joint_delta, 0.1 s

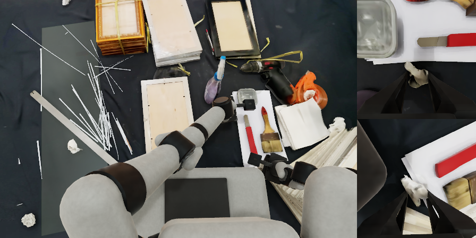R joints -9 79 -64 -112 7 25 -7, 211 -293 18, 17 12 -98, 92 -37 12, 39. L joints -16 -27 -35 -35 -51 27 -44, 436 -173 17, 4 -34 -94, -100 -6 -2, 46. Camera 91 78 942, 34 -3 -94, -2 -100 3

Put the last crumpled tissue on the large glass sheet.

R500500500500500500500494 L498504489499518504498495
